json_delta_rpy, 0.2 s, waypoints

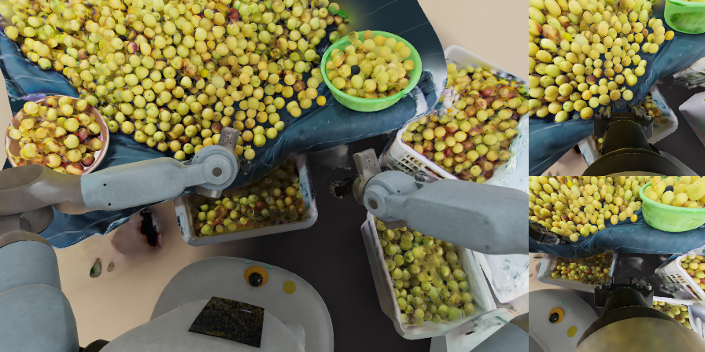R 427 -173 418, 26 20 -95, 52 -85 -4, 42. L 440 110 371, 33 -3 -94, -9 -100 0, 41. Camera 175 -23 1357, 24 5 -97, 21 -98 0

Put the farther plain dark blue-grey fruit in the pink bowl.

{"right": {"position": {"x": -0.4, "y": -0.4, "z": -0.3}, "rotation": {"roll": 0.0, "pitch": -0.1, "yaw": 0.2}}, "left": {"position": {"x": 0.5, "y": -0.5, "z": -1.0}, "rotation": {"roll": -0.3, "pitch": -0.7, "yaw": 0.0}, "grip": 0.39}}
